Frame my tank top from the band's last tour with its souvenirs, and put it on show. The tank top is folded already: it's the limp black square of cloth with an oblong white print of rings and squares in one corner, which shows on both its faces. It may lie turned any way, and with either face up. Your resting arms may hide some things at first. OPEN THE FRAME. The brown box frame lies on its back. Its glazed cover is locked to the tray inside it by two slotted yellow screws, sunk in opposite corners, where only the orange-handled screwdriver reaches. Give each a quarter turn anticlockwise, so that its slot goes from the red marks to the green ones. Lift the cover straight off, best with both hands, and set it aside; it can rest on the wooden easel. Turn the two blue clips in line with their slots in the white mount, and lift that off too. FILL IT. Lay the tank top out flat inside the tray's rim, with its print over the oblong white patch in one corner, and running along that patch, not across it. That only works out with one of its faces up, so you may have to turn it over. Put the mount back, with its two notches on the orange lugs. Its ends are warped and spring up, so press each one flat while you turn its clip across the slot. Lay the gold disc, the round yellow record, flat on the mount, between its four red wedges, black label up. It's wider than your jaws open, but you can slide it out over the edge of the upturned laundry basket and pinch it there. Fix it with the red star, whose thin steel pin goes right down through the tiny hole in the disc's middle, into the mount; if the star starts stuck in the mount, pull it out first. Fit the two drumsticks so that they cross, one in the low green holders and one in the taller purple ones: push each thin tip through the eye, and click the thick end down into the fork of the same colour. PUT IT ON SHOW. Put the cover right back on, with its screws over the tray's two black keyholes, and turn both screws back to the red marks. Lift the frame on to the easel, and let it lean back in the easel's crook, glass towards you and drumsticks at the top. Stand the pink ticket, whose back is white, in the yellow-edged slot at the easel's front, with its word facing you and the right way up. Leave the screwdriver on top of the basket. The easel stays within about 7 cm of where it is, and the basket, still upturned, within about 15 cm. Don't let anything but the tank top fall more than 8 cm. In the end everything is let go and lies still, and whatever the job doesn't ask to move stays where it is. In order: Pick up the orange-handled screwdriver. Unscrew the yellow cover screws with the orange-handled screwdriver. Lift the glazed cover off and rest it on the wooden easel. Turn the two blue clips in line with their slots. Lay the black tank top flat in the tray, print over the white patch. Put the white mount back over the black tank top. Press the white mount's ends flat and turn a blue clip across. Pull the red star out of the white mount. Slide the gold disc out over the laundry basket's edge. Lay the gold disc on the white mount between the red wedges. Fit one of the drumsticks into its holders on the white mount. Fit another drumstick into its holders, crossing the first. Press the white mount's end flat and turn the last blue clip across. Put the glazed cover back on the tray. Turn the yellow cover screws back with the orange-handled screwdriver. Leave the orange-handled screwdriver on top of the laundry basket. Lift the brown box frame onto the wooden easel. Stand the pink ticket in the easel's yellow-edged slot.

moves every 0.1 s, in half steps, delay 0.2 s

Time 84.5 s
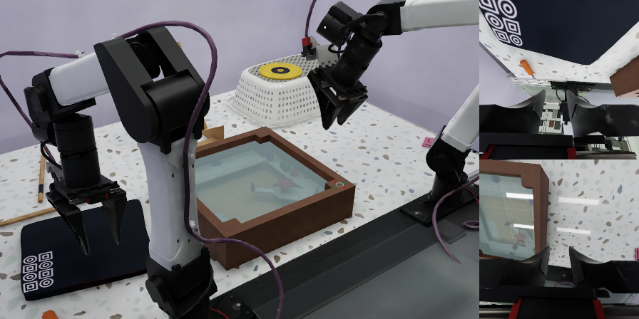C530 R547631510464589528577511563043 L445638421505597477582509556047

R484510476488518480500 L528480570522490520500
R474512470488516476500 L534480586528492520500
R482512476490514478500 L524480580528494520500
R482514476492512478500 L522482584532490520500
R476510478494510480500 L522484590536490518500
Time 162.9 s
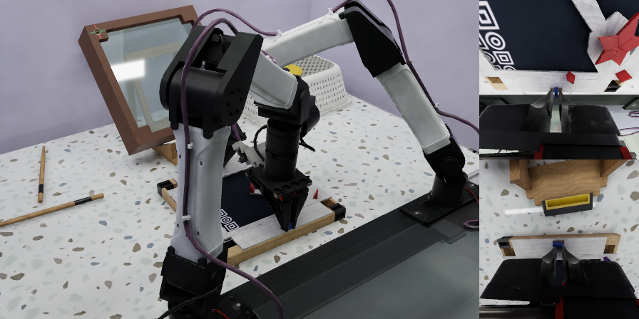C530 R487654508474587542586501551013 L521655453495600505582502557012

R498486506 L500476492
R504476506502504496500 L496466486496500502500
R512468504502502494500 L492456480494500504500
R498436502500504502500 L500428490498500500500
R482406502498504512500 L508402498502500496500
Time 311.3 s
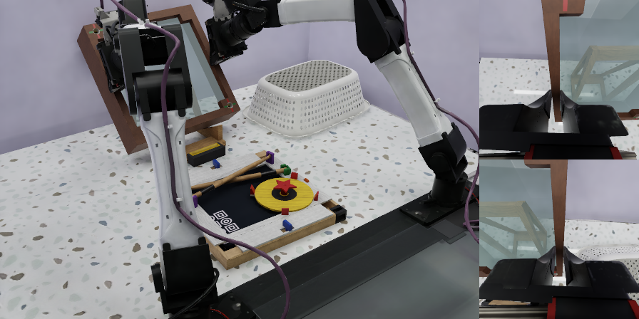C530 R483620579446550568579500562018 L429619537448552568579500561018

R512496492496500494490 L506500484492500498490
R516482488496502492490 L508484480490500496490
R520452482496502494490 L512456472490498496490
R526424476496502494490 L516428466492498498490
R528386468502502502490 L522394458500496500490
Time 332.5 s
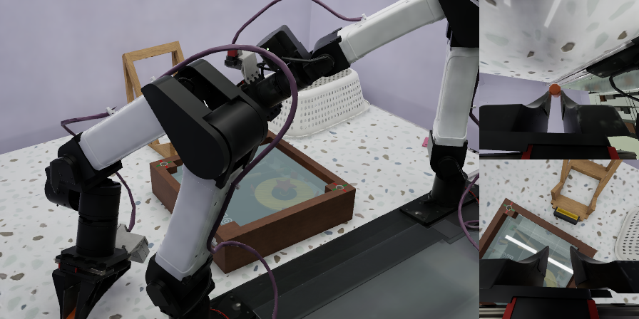C530 R500634511429561536546500589048 L438650390485591461593499464020

hold
hold
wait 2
L508492526508490512490
L516482552516482524490
L518474576526478536490
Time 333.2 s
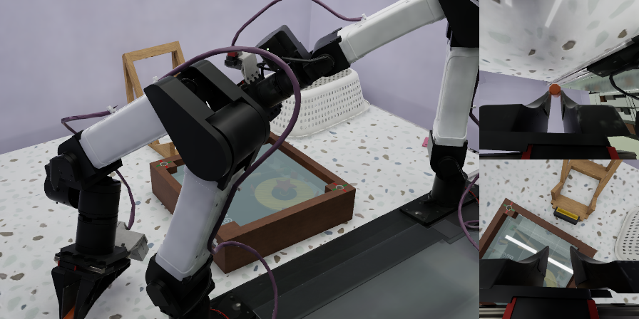C530 R500634511429561536546500589048 L438649391485591462594501465020

L518470584532474540490
L518470582538470540490
L518472580540470540490
L516470582544472538490
L512468584546474538490
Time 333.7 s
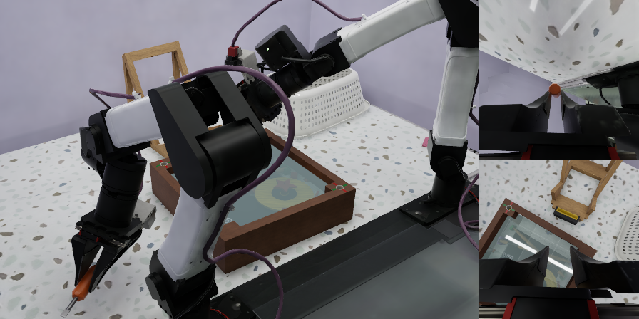C530 R500634511429561536546500589048 L441644407467592478593527473020

L508466588550476538490
L504464590552476536490
L502464594556478534490
L500462600560478530490
L502460604562480528490
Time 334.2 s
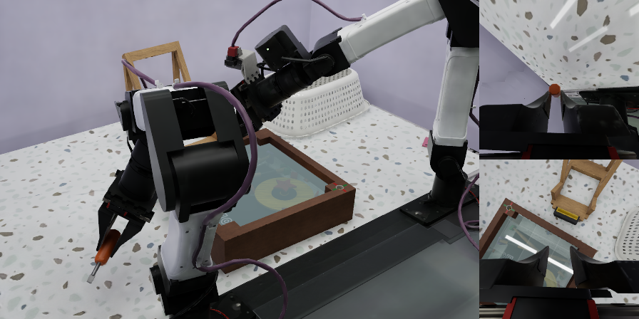C530 R500634511429561536546500589048 L446639422453588497588547490020

L502458608564482524490
L504456610568482520490
L504454612568484516490
L504452612570486514490
L506448614572486510490
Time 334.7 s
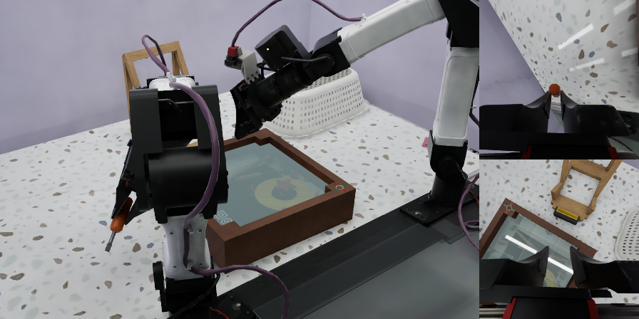C530 R500634511429561536546500589048 L450634437444580520583555511020

L506446616574488508490
L508442616574490504490
L510440618576490500490
L512438616576492498490
L514436614576494494490
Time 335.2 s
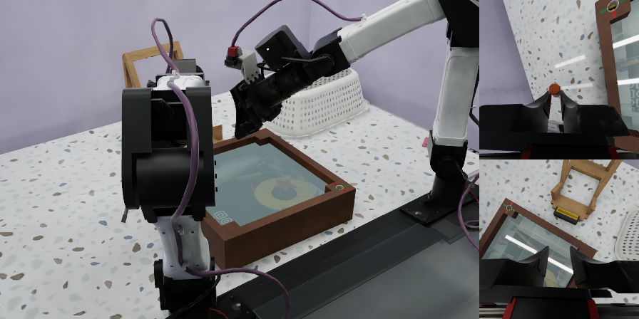C530 R500634511429561536546500589048 L453629453442569543582549531020

L514436612576496492490
L516440610574496488490
L520444608574500484490
L524452604570504480490
L526458602568506478490
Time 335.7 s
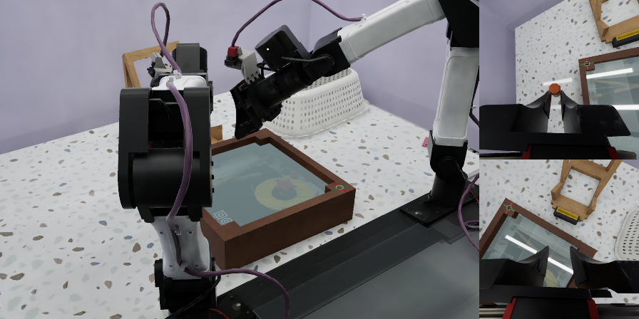C530 R500634511429561536546500589048 L455621469444552564582530548020

L524458600564506478490
L522456596564506476490
L516478584550506480490
L512498568538504484490
L506512554526502488490
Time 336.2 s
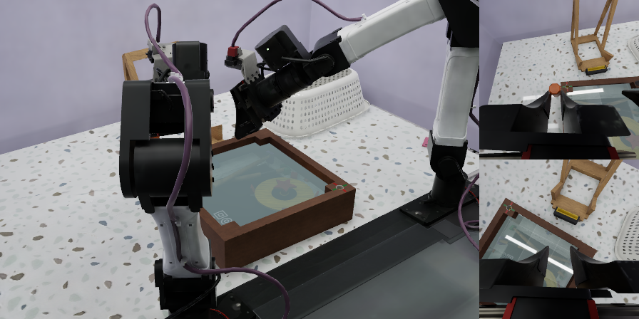C530 R500634511429561536546500589048 L459617482451540578586508550020

L504508540520502492490
L502506530516500494490
L500504524514500496490
L500508520510500498490
L498514518508500498490
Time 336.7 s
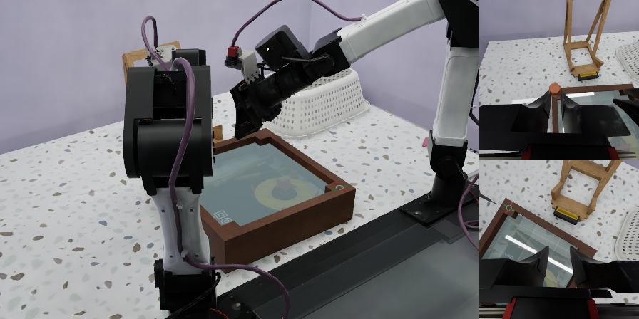C530 R500634511429561536546500589048 L460620489455537581587499549020

L498514516508500498490
L498514516508500500490
L498514516506500500490
L498508516508498500490
L498502514510498500490
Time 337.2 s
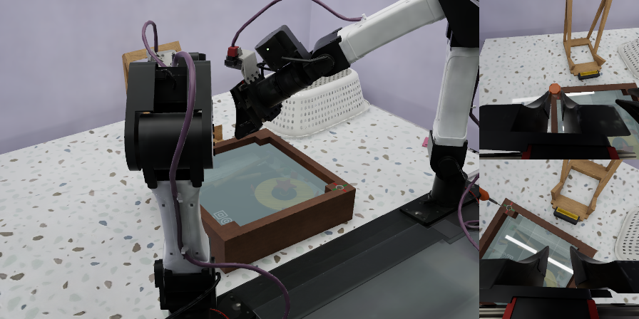C530 R500634511429561536546500589048 L460624490455540580587500549020

L498496514512498500490
L498492512512498500490
L498492512512498500490
L498492512512498500490
L496492512512498500490
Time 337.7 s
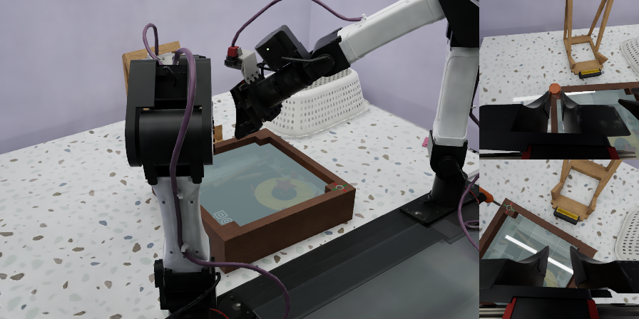C530 R500634511429561536546500589048 L460625490455541579587501549020

L496492510510498500490
L496488510510500500490
L498488508508500500490
L498490504
hold
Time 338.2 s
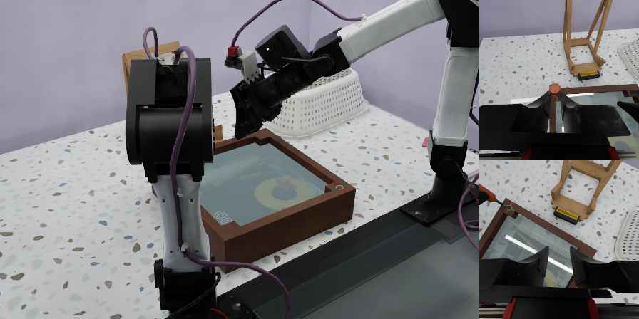C530 R500634511429561536546500589048 L460625492455537581587498549020

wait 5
L502508498496500500490
L502514496494500500490
L502514496494500500490
L502518496492500500490
L502524498490500500490
L502526498490500500490
L502526498490500500490
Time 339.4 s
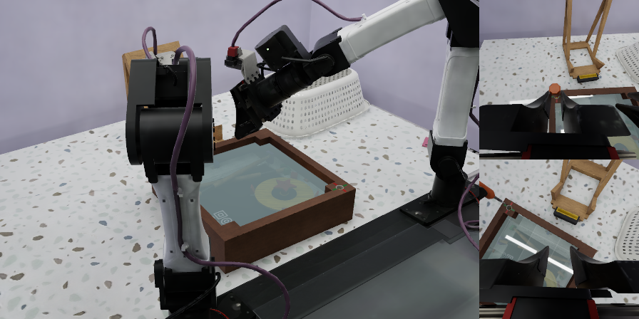C530 R500634511429561536546500589048 L460624492455537581587498550020

L502520496492500500490
L502516496494500500490
L502514496494500500490
L502514496494500500490
L502514496494500500490
L502514496494500500490
L502514496
L500510496
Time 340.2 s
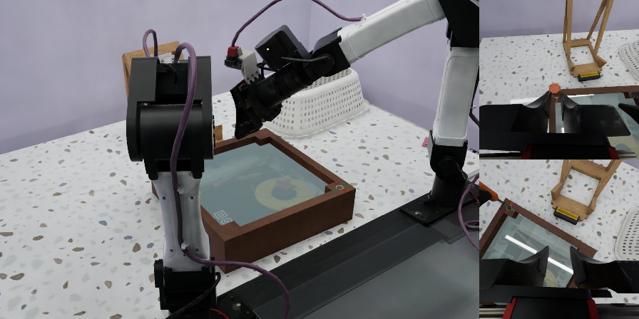C530 R500634511429561536546500589048 L460626492455539580587499550020

L498506498
hold
hold
hold
hold
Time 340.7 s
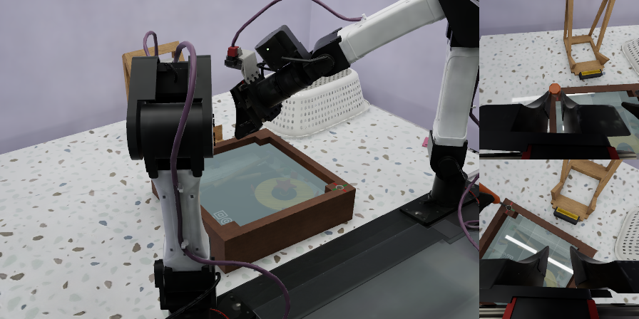C530 R500634511429561536546500589048 L460628491455541579587500550020

hold
L500500502
hold
L500504504
L500504504
L500506504500500500490
L500506504
L500508502498500500490
L500508502
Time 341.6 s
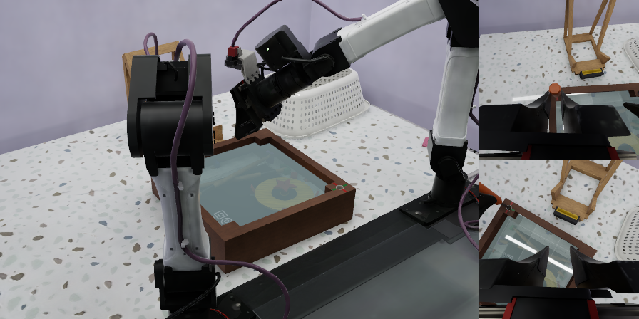C530 R500634511429561536546500589048 L460629492455541579587500550020

L500506500
L500504500
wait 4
L510506504500518500490
L520508508500534500490
L522506506500550502490
L522506504500562502490
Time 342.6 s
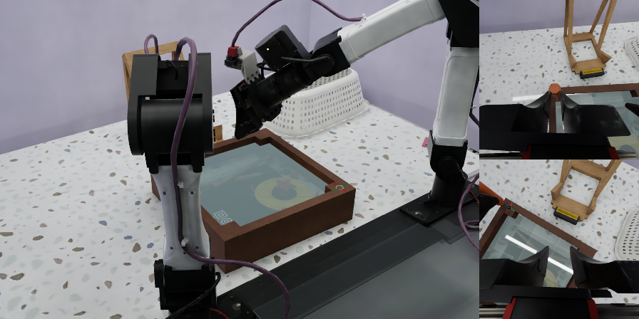C530 R500634511429561536546500589048 L460630492456542579587501548020

L524506502500564502490
L524508500498564504490
L528508500498562506490
L528508498498562506490
L526510496498560506490
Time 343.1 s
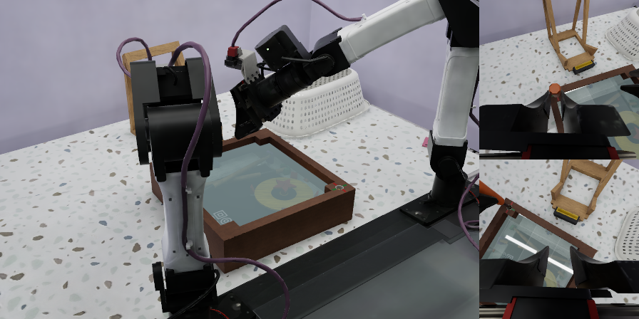C530 R500634511429561536546500589048 L460630492482541589598500520020

L526510494498560506490
L526512492498560506490
L524512492496560506490
L524514490494560506490
L524514490492560506490
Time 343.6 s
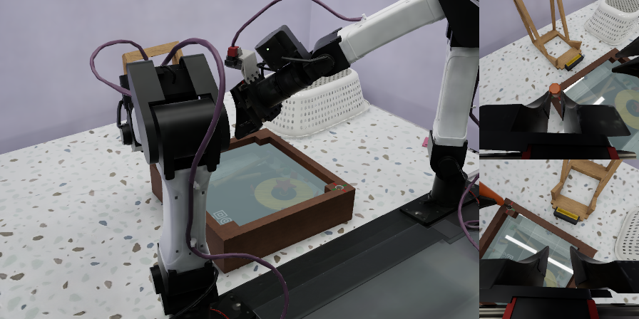C530 R500634511429561536546500589048 L460630492507539592600502491020

L524516486492560506490
L522518484492558504490
L522518482492556504490
L520518482492556504490
L520518480494552504490
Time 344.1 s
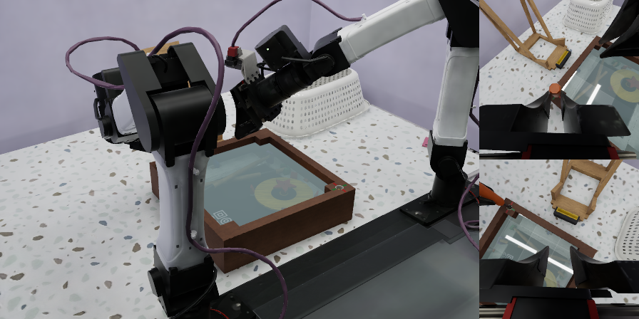C530 R500634511429561536546500589048 L461630492533540585592505462020

L518518480494550504490
L518516480494546504490
L516516480494544502490
L516516480494540502490
L514514480494538502490
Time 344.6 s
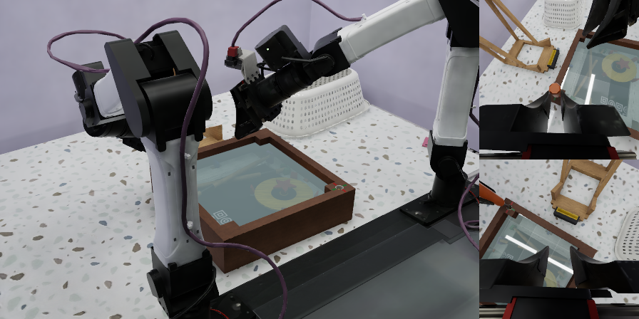C530 R500634511429561536546500589048 L461630492553543573579507439020

L514514480494536502490
L514514478494536502490
L514512478494534502490
L514512478494534502490
L514510478494532502490
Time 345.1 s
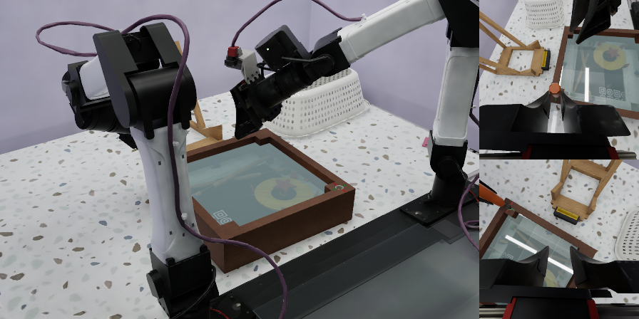C530 R500634511429561536546500589048 L461630491565544561565508425020

L514510478494532502490
L514510476494532502490
L512508476494532502490
L508508486494530502490
L504508494496528504490
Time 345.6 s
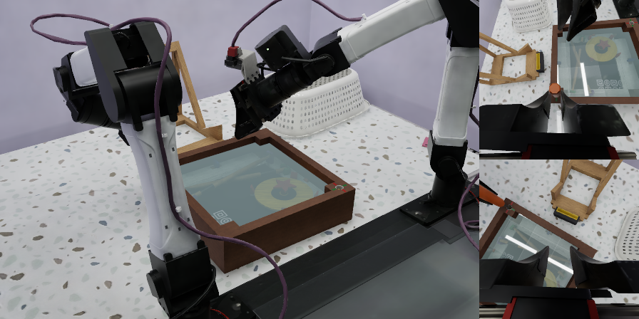C530 R500634511429561536546500589048 L462630491574546549551509415020

L504508494496520504490
L502508492500514504490
L496508502502506506490
L488508516502500506490
L496504504500494504490
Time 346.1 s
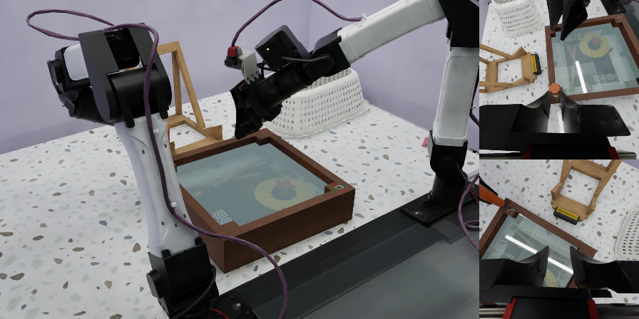C530 R500634511429561536546500589048 L461630491578547542543508410020

L504502490498488500490
L504492488498490502490
L504482488498494502490
L504470490494496500490
L506460484492498498490
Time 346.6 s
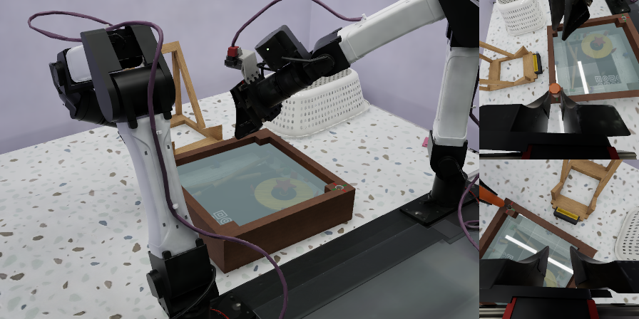C530 R500634511429561536546500589048 L461630491576546546547509412020

L506438484496500500490
L506416484500502502490
L510412468
L516418452
L520428442504502498490
